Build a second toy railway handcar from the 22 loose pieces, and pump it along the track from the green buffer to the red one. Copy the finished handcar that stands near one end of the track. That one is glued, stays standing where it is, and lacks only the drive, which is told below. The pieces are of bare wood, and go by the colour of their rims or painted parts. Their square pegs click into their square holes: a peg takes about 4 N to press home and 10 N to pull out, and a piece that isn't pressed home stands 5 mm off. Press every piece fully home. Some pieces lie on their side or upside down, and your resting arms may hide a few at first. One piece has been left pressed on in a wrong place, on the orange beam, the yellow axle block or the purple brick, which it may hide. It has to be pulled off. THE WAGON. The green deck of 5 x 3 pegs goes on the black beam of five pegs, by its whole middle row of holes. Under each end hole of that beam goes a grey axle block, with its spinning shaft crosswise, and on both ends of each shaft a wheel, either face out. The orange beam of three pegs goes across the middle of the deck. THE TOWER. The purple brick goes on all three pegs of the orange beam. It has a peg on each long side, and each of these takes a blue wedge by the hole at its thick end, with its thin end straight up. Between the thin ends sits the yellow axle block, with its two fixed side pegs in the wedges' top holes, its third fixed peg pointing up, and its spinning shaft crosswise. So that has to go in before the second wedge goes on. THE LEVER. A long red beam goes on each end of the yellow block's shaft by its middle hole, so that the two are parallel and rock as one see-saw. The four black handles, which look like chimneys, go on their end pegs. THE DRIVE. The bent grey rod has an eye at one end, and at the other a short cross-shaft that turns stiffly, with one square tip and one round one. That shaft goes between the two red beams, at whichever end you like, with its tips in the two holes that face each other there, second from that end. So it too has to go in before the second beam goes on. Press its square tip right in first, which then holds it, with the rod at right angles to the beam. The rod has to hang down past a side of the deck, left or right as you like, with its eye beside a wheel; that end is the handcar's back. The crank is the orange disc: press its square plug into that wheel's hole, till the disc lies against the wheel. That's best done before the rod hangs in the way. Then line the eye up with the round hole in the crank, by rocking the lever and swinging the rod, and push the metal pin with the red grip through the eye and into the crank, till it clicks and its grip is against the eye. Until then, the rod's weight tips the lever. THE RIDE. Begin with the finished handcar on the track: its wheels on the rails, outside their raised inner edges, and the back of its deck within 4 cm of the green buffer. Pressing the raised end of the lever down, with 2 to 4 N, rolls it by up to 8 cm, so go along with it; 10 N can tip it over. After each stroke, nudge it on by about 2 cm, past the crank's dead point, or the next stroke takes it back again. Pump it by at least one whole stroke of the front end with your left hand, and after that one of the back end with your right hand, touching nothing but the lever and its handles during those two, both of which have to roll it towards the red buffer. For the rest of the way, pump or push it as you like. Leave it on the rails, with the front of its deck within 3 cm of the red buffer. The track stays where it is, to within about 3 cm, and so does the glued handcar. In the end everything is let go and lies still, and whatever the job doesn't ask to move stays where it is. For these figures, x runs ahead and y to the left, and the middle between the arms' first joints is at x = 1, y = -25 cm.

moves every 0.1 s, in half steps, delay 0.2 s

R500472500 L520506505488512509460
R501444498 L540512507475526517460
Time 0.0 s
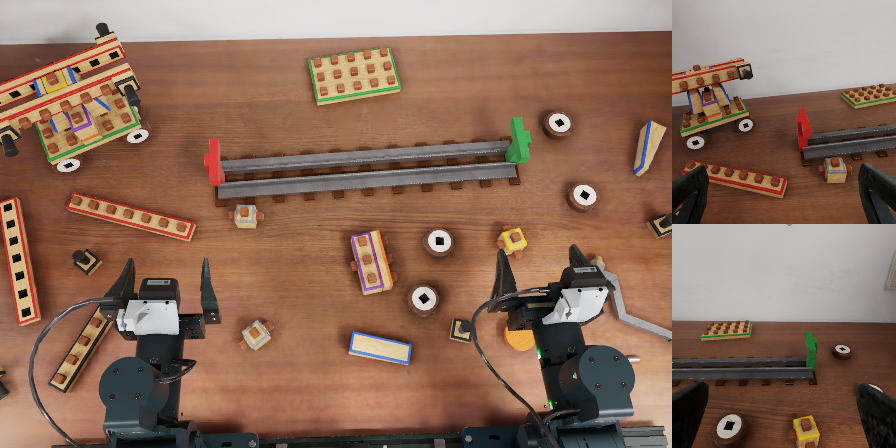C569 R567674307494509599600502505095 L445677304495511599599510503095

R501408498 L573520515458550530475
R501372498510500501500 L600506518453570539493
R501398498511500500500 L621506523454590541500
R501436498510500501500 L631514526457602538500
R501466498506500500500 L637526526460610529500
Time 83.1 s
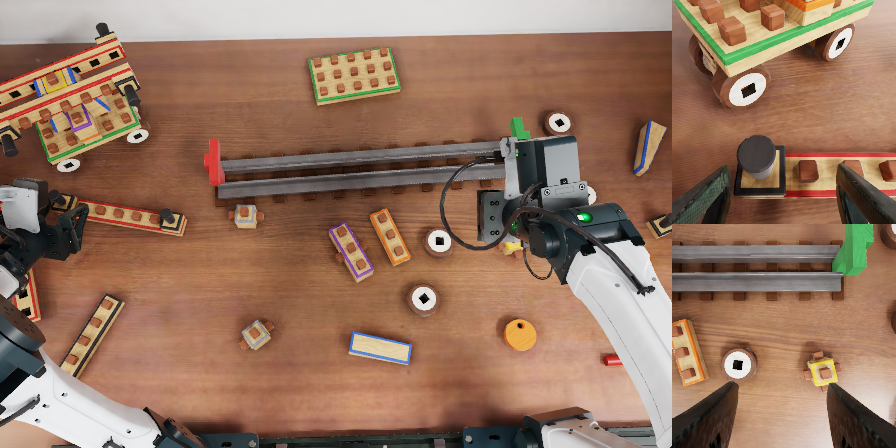C569 R559684327499588548600498506057 L386711338518554582598493484067

L398462471448448509500
L393474486440438513500
L394484482440432515500
L413508493450440515500
L424532499459450513500
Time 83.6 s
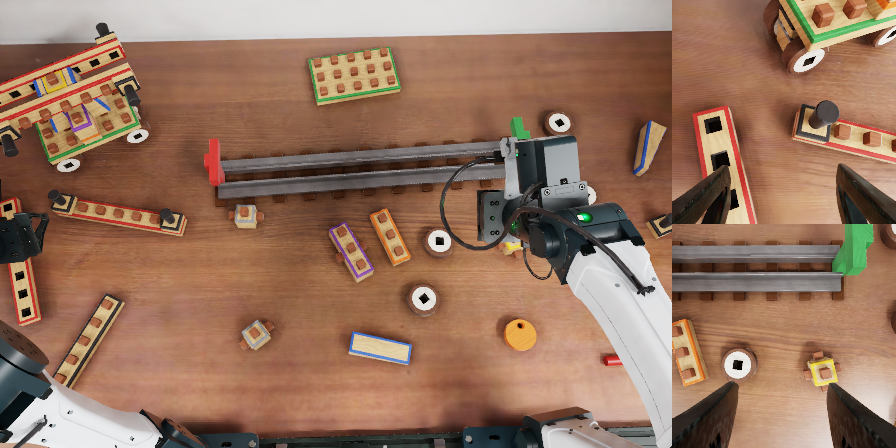C569 R559684327499588548600498506057 L373704331500577563599490513067

L446560498470464507500
L465572496477476500500
L475552491485484501500
L478526497492490504500
L482510496494494504500
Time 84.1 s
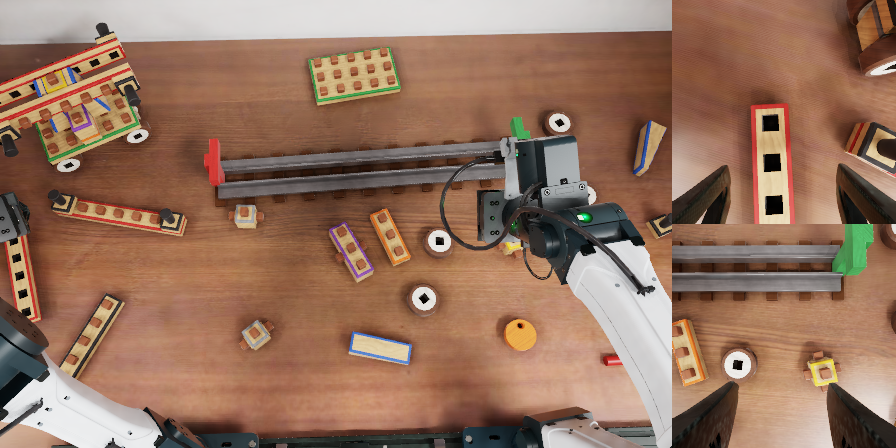C569 R559684327499588548600498506057 L365710333486586549595497533067

L487510495495496502500
L487510495495496502500
L487512495495496502500
L491512495495496502500
L496512494
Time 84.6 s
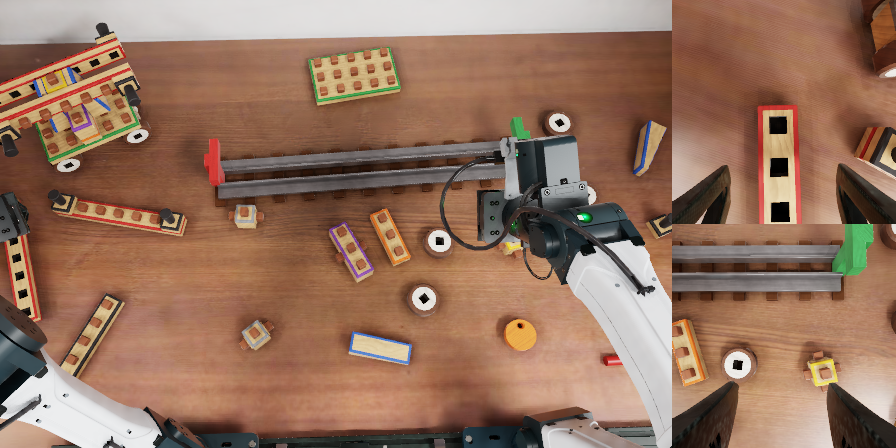C569 R559684327499588548600498506057 L363710334483586548594499534067

L497508497
L498504499
hold
hold
hold
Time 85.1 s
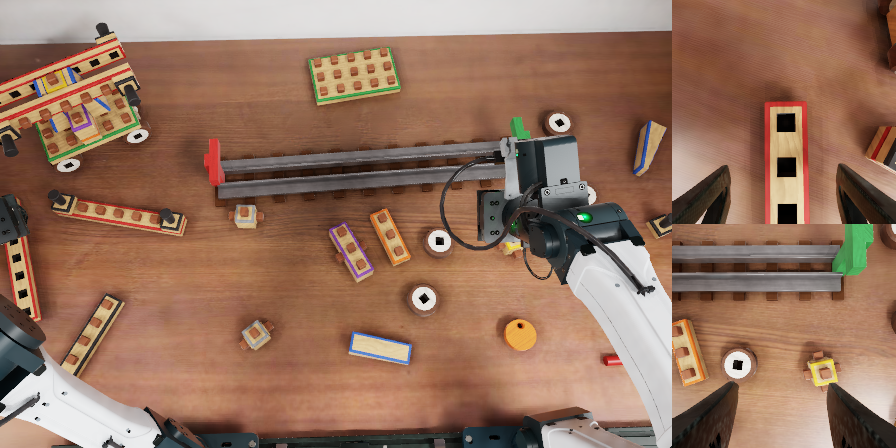C569 R559684327499588548600498506057 L363711333482587546594500535067

hold
L499510510
L499522516
L501522515
L502522513
L497518514
L495516515
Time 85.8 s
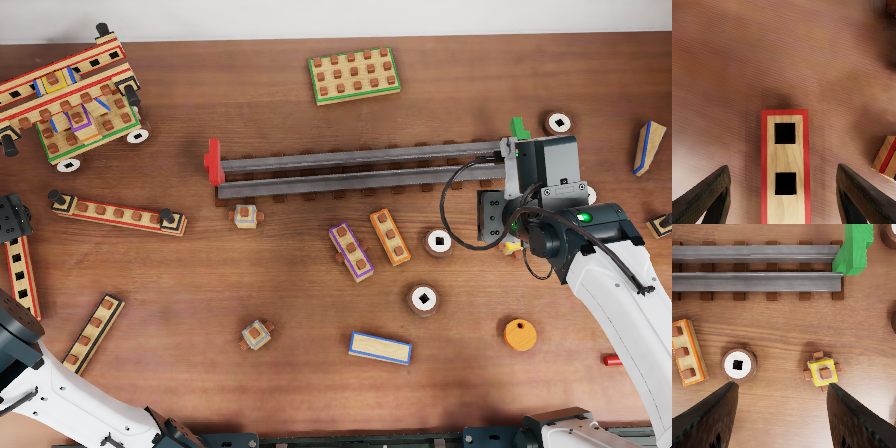C569 R559684327499588548600498506057 L362715335483587546594500535067

L499514510
L501512509
L499510508
L497510509
L499512508
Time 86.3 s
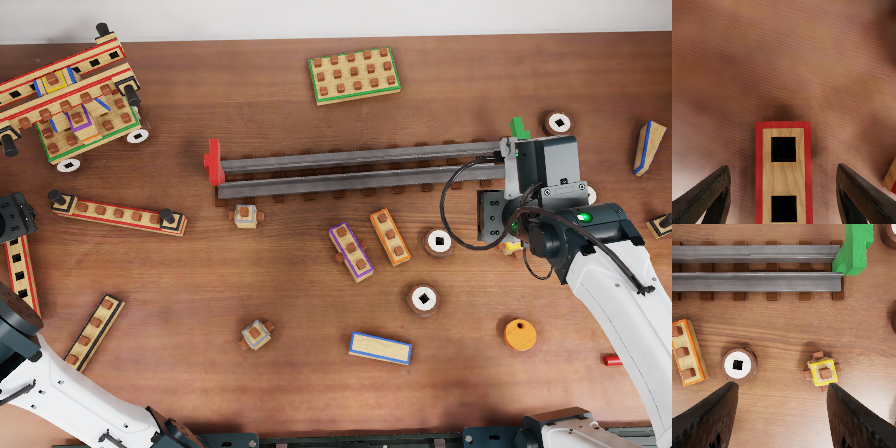C569 R559684327499588548600498506057 L362718337482587546594500535067

L499512508
L500508506
L501504504
hold
hold
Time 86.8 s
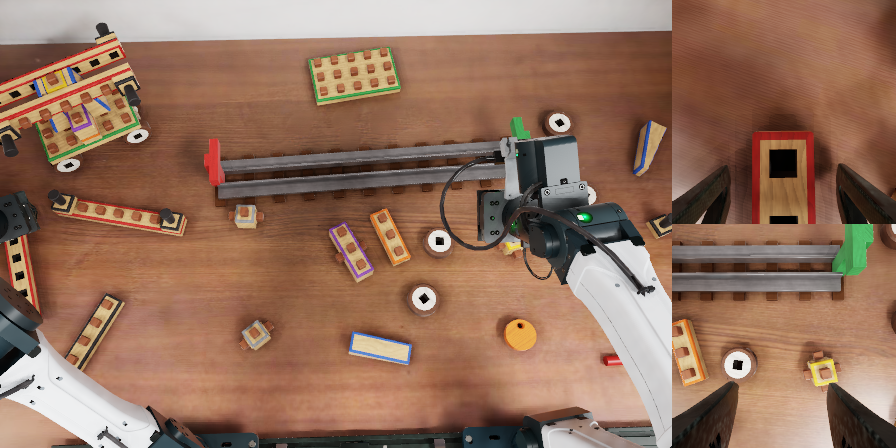C569 R559684327499588548600498506057 L361720338482587546594500535067

hold
L501500503500502500460
L501500503500502500460
L500500500500502500460
L502502501500502500469
L502502501500502500470
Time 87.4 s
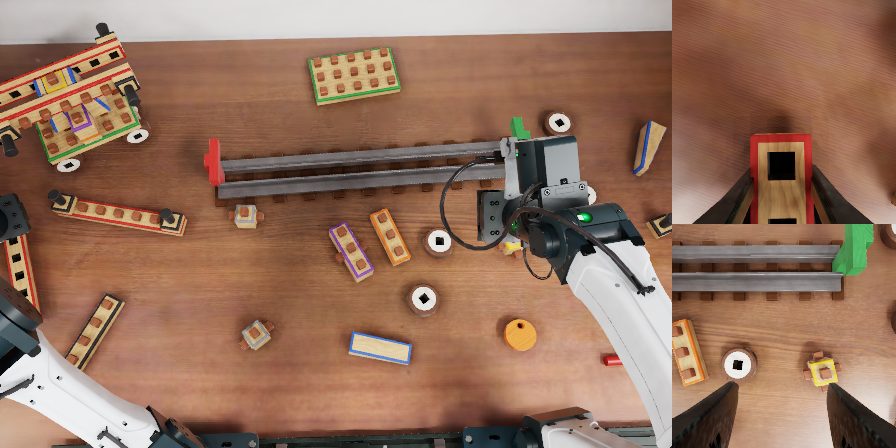C569 R559684327499588548600498506057 L361720338482587546594500535031

L502502501501502498470
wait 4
R483484507513494511492 L503472499
R464466513528488524492 L503442499
R438432508549476542500 L498390506505500504490
R420412498559464555500 L490338518513500511490
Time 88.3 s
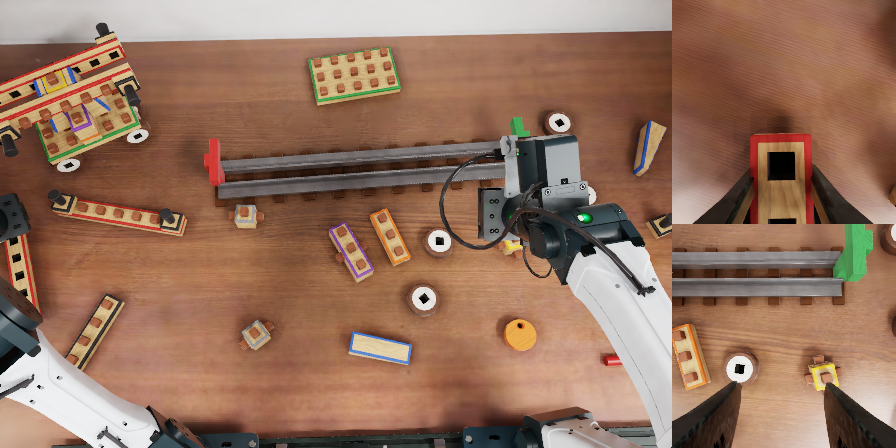C569 R557681329495583555600501508050 L362720337486588544594498535031

R412392474565450557500 L493292533525498519490
R407386451566440553500 L496262547534498523490
R407388419568430543500 L521266550536498517490
R411392397570426535500 L541284546537496511490
R420412371571424521500 L563302539537496502490
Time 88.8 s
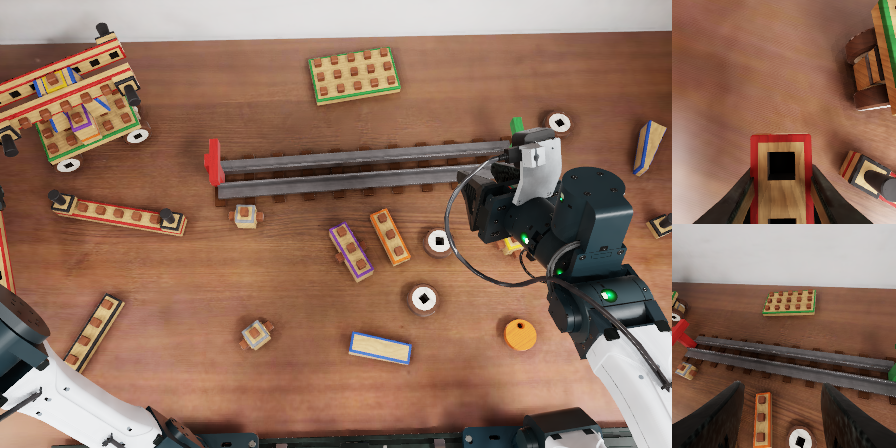C569 R543655328453534582588521542050 L363692342482584551594500534031

R426430354570422512500 L579308534537496496490
R434456337570424499500 L595314531537496490490
R439476328571426491500 L607316529539496486490
R448504327572432483500 L624328522538498477490
R453520331571436478500 L634340517536498470490
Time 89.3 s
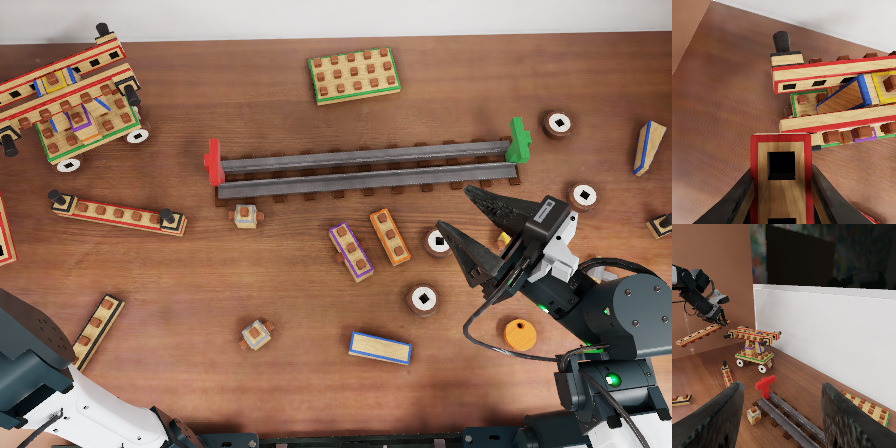C569 R531634300419483556558489581050 L378662351485574566594491532031

R449528366555448481500 L647356511530498462490
R444528400541460485500 L655368505528500457490
R448518450524478491500 L662382497522502450490
R454508486517494495500 L665392490517502445490
R473502512509506499500 L668402480512502441490
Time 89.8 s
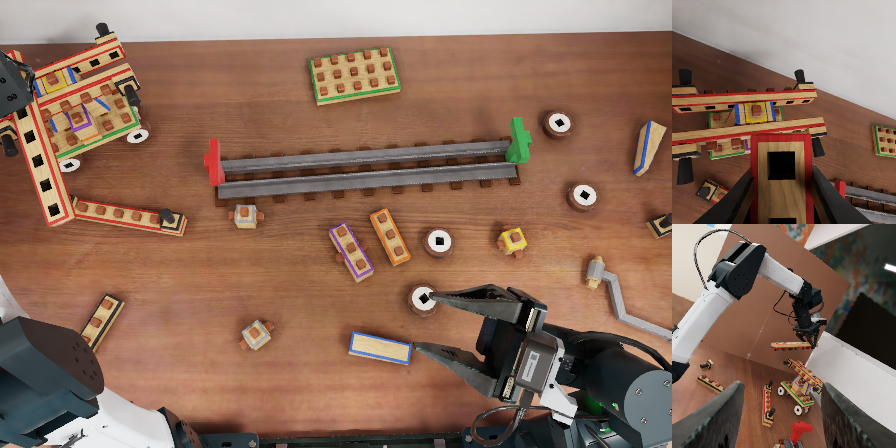C569 R521635272404477514524452584050 L407642357504566575590465526031

R488494521506512502500 L671410473507502437490
R498486518505510504500 L670418462500504434490
R498488512503506503500 L671426454494504432490
R497490508 L668436442486504431490
R497490508 L669444434478506431490
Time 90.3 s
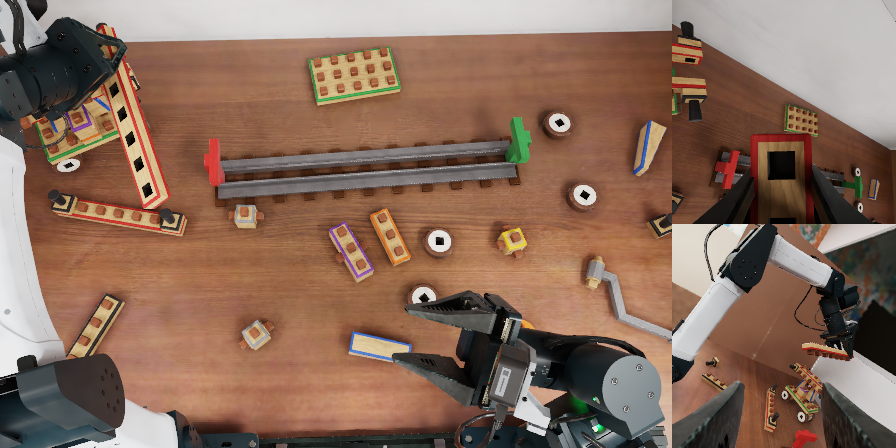C569 R518636273404477514524449582050 L441632355533561572573435522031

R498490506 L665462422467506431490
R499492502 L661476416458508432490
R500496500 L655496408448508435490
L651510402441510437490
L642530397435510443490
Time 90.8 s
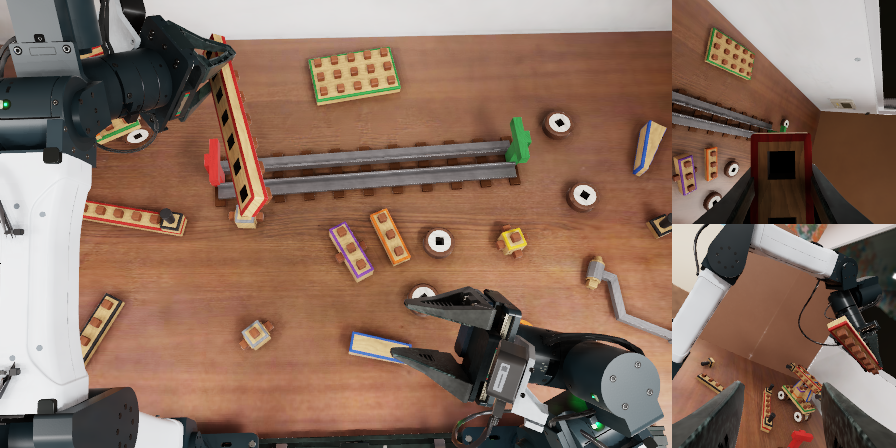C569 R517635274404476516526449582050 L476627345562555556546417532031

L632542395433510449490
L611568399434508458490
L595590404438506466490
L569612405443504474490
L550626405448504480490
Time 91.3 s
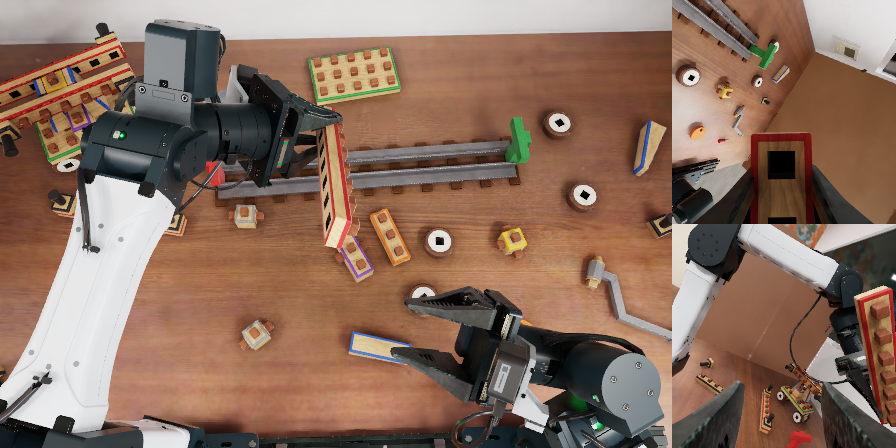C569 R517635274404476515526449582050 L504641329581551528528424559031

L530622400457504483490
L521614397463504485490
L517584391465504486490
L517558391466506488490
L516524406469506487490
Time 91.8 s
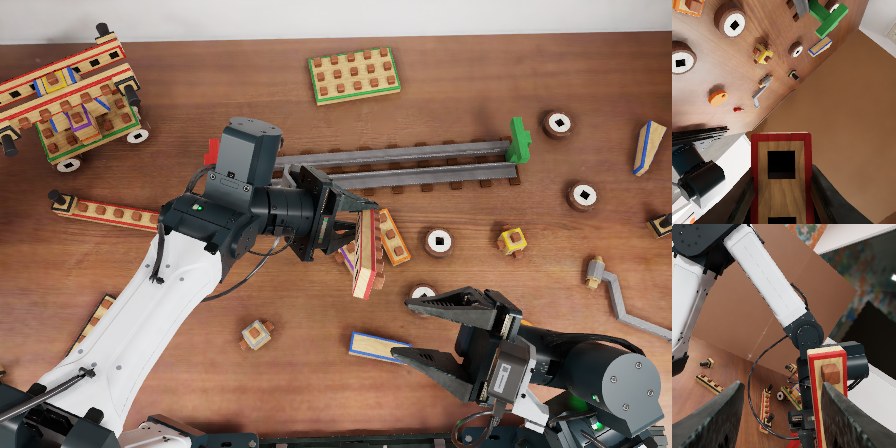C569 R517635274404476515526449582050 L512669312587548511524439575031

L515504421472506488490
L508494448480502491490
L502494465487500494490
L497494478493498495490
L495496479
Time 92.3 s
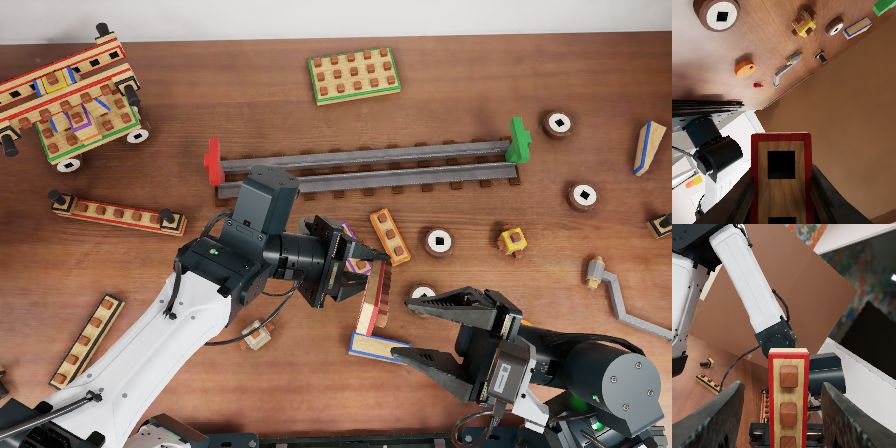C569 R517635274404476515526449582050 L516673301589545502525448582031

L494496481
L494496481
L496496486
L499498491
L499500496
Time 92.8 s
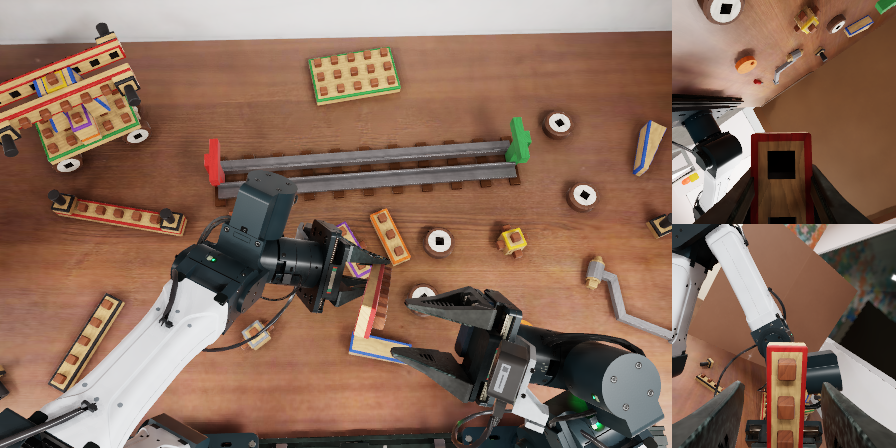C569 R517635274404476515526449582050 L515673299590544502523449583031

hold
hold
hold
R487496502
R475494506497500501500
R480494510
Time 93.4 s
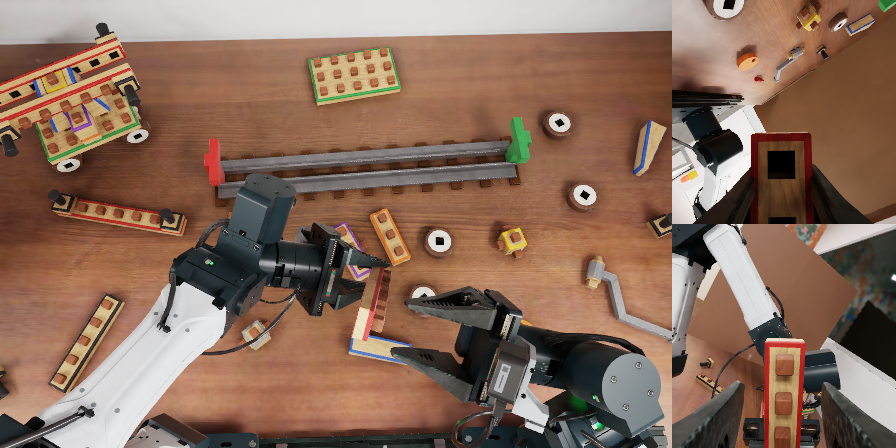C569 R517635273404476514525449582050 L515673298590544501523450583031

R481496519499508502500
R483492517501510503500
R481492517501508503500
R488492517503510503500
R488492515501510503500
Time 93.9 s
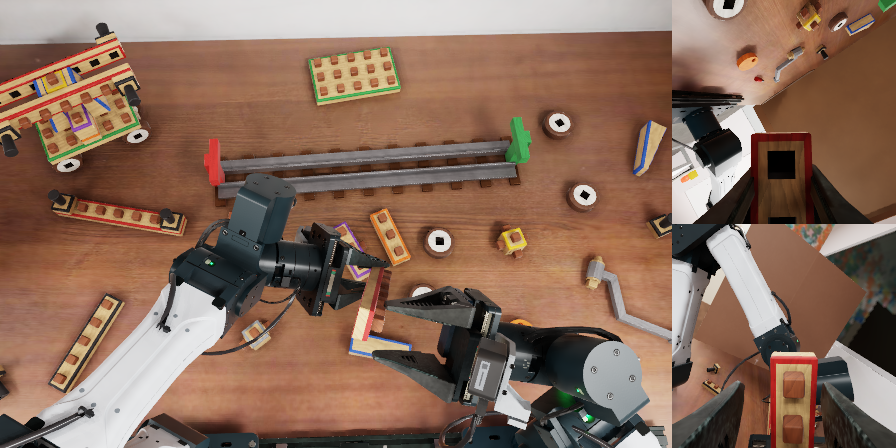C569 R512634273404476512523450584050 L515673298590544501523450583031

R487492514501508503500
R489492513502508501500
R488496515502508501500
R490494511502508501500
R494498511502508501500
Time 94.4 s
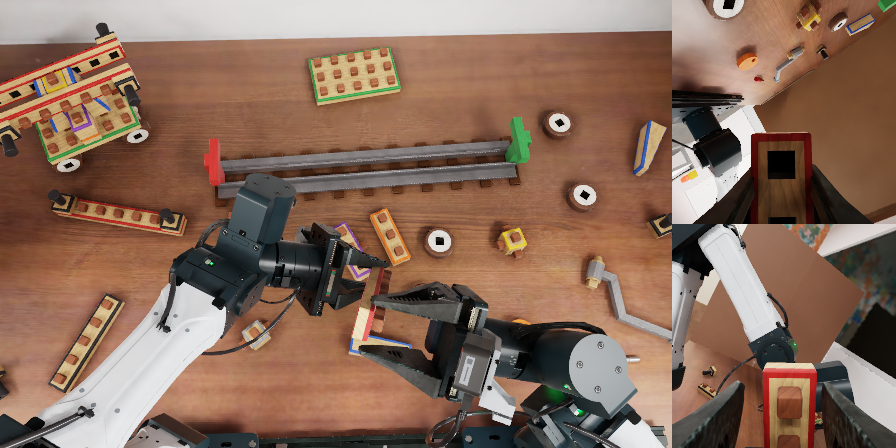C569 R509633274404475513524450583050 L515673298590544501523450583031

R499496510502508501500
R500498511502506501500
R501498509
R502500507
R502498507
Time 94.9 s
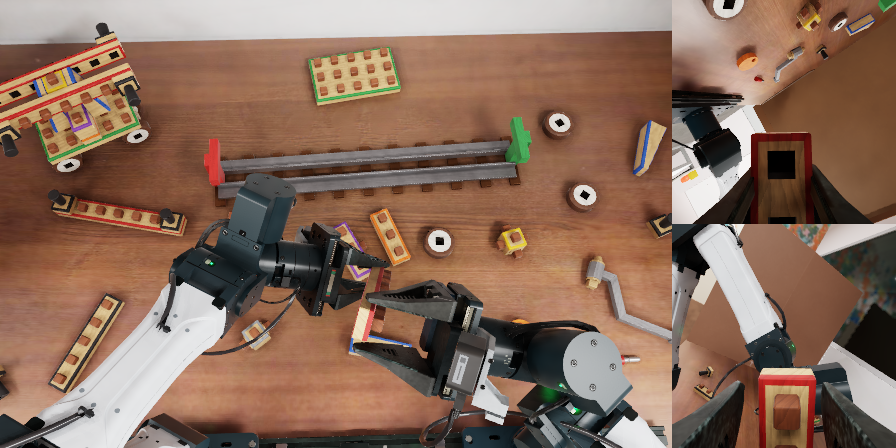C569 R508633275404476514525450583050 L515673298590544501523450583031

R502498505
R502498505
R502498505
hold
hold
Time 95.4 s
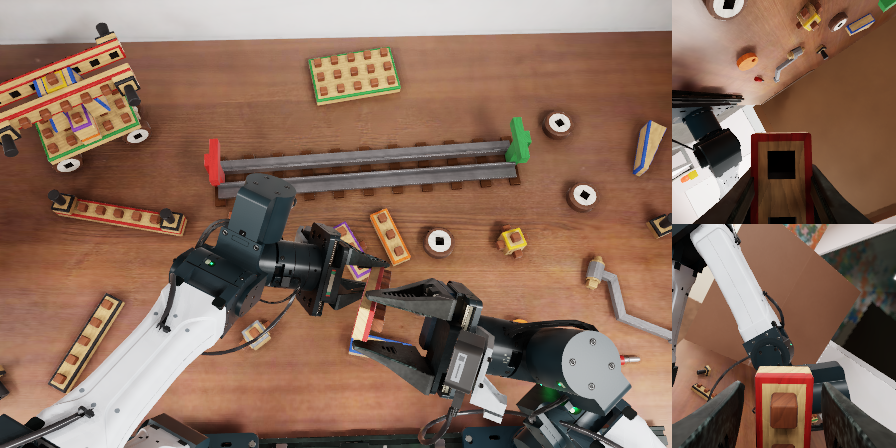C569 R508633275404475515526450583050 L515673298590544501523450583031

R500500500500500500460
R500500500500500500460
R500500500500500500470
R501500498500500500470
R501500498500500500470
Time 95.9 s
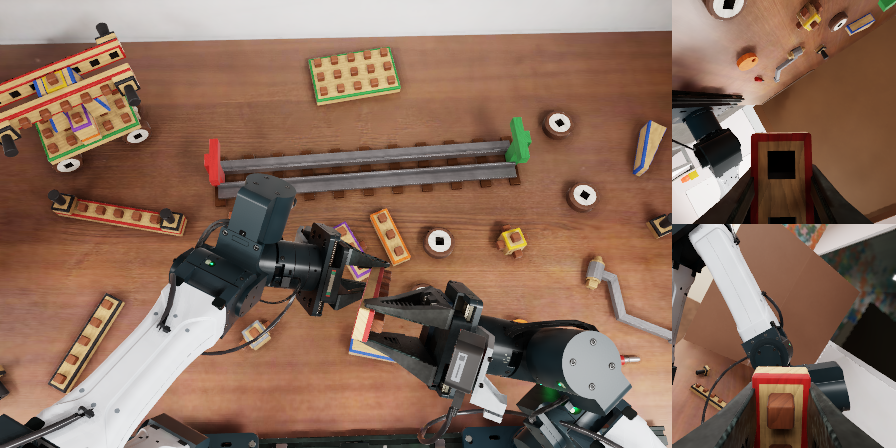C569 R508633276404475515526450582031 L515673298590544501523450583031

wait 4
L500500500500500500514
L500500500500500500513
L500500500500500500511
hold
hold
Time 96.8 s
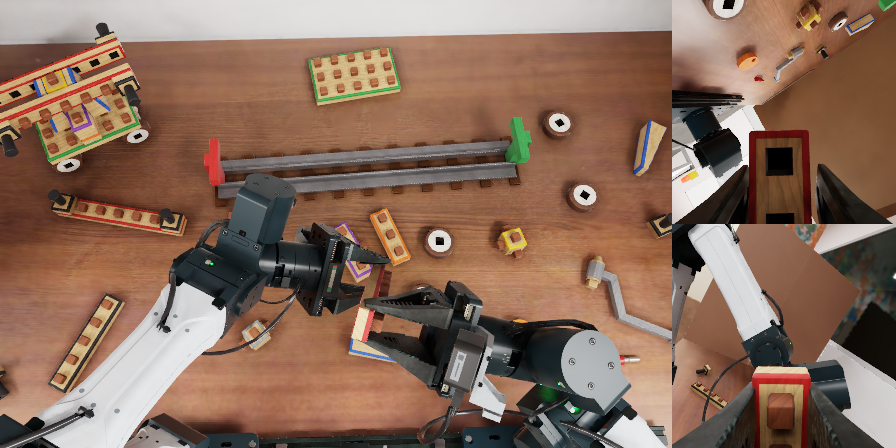C569 R508633276404476515526450583031 L515673298590544501523450583043

hold
L472488501
L445476500
R481494519492502493490 L407462518527496507500
R462488542486504487490 L382450540557492513500
R431482571474508476490 L370454556591490530500
R407488586466506469490 L367464566609488546500
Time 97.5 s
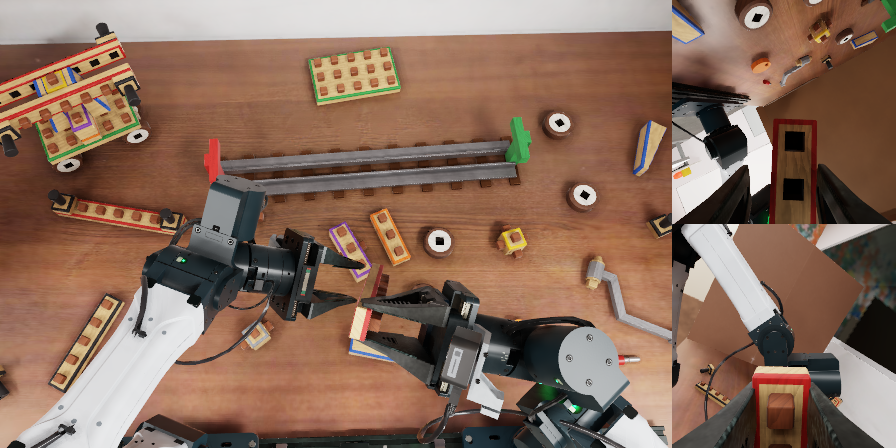C569 R505632278404480517525453585031 L501671298587548505521453586043

R391500593464508464490 L358480561610486568500
R384514595465510460490 L348496553601480582500
R382530584470508460490 L337510536585478595500
R382544577472508459490 L330518526574474604500
R386570566473506455490 L325514511560472612500
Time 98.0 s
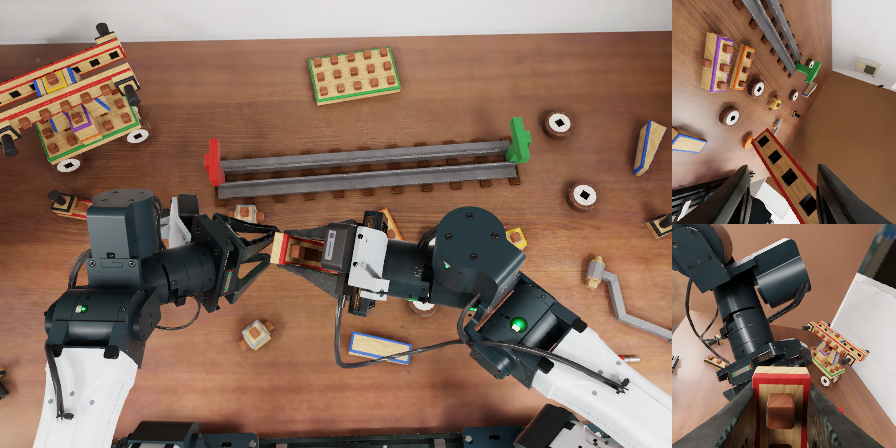C569 R483637298404518522518475595031 L474663307565555553534417544043

R389584559476506454490 L321512497550468617500
R395600546478504452490 L319504479536464623500
R400612537481502451490 L318500464524460625500
R411626524483500452490 L327492448510458622500
R418634516485500450490 L336494435498456616500
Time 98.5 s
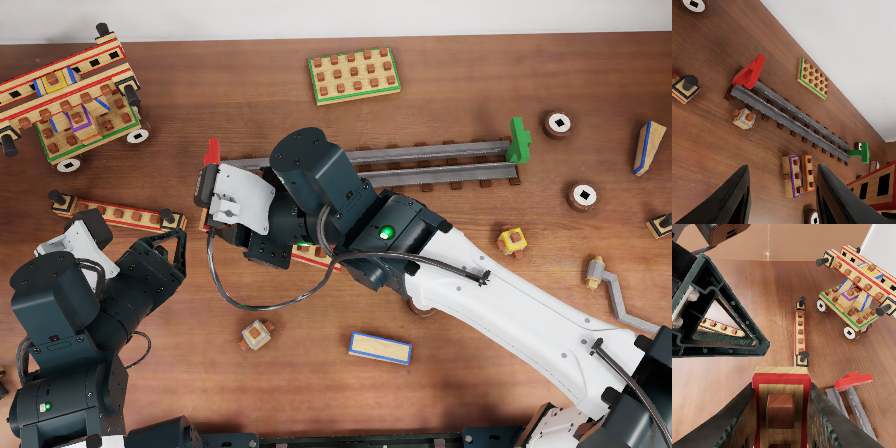C569 R461657310420557518515489598031 L443661305510553584576441528043

R434644502485498450490 L364492429486458601500
R441650494487496451490 L385494430481460586500
R457656485488494449490 L423498452480474559500
R467660478490494450490 L451504470483482536500
R479652474492492455490 L471506486487490519500
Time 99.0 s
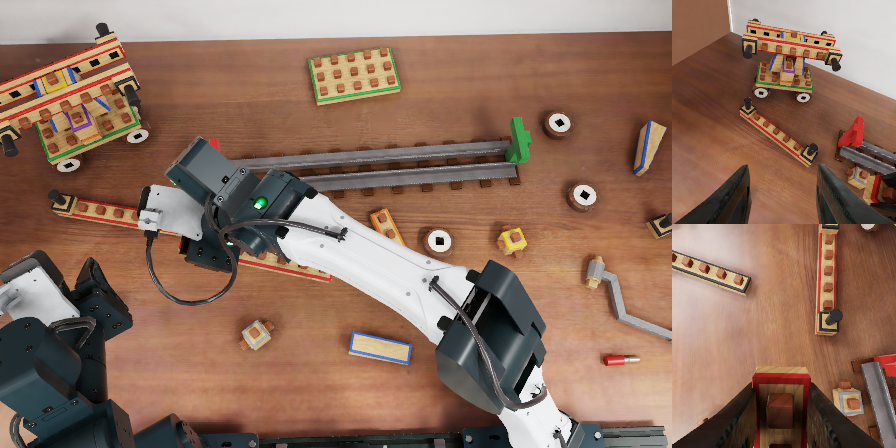C569 R448687312448585508511497599031 L420658294460542582587489548043

R487644470493492459490 L479506488492492512500
R493620477495494471490 L484506492493494508500
R496604482498496482490 L486506493493494508500
R498580487499496491490 L489504496494496506500
R498564489 L491504497497496503500
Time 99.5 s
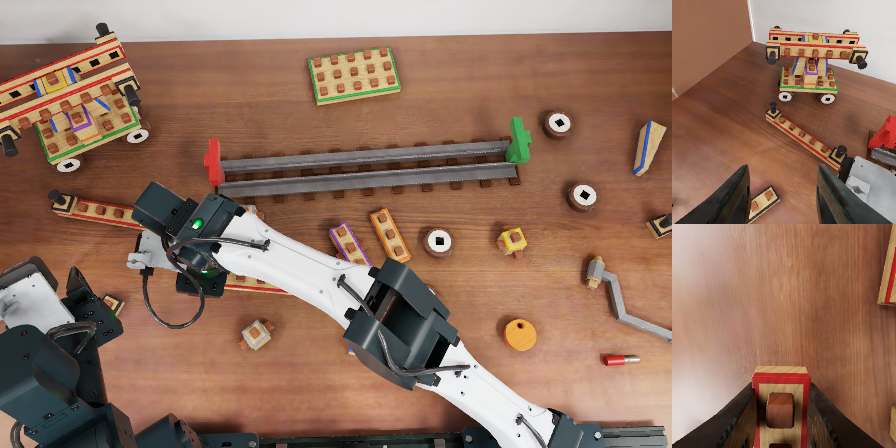C569 R447713308472596503507499600031 L417658293455542579586497550043

R508556482494498492490 L496502499
R514556477491498488490 L498504499
R512550477491498490490
R512546477491498490490
R512542477493498491490
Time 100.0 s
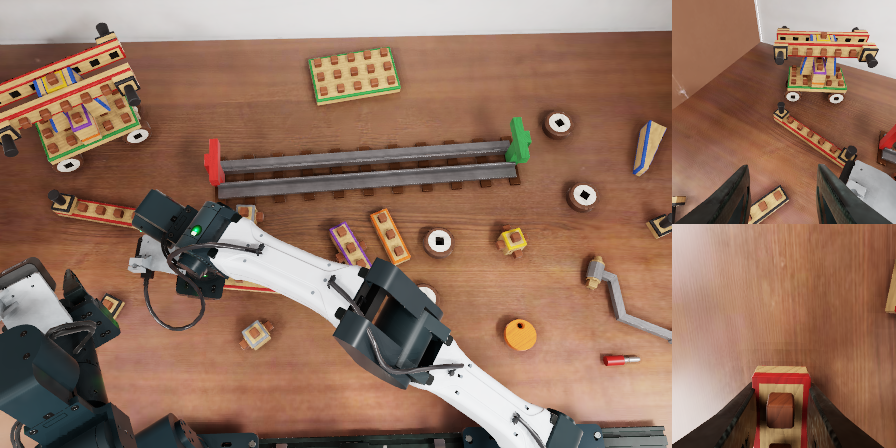C569 R445716309471595506507496600031 L416658292453542577585500552043

R510542476492498493490
R510538478492498493490
R505526485493498495490
R501510492
R500506494
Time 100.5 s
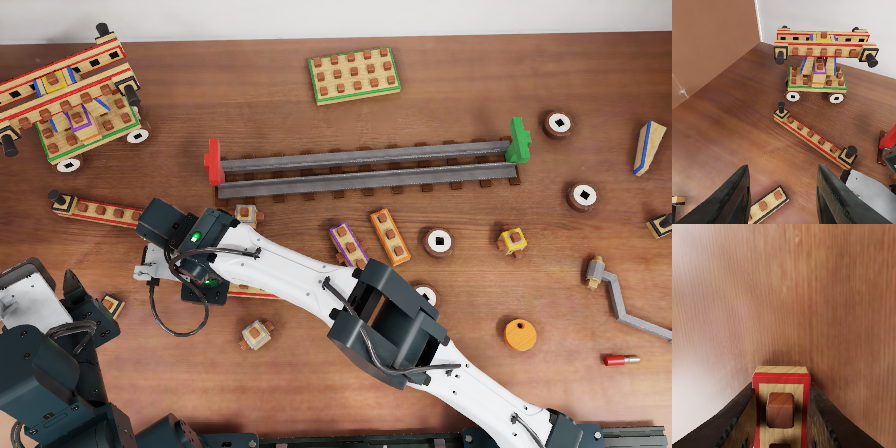C569 R446720307474597504505498600031 L416659292453542577585500552043

R499506496
R499506496
R499504496
R499504496
R499504496497500501538
R499504496497500501538
R501504498498500499529
R502498505
R502500507
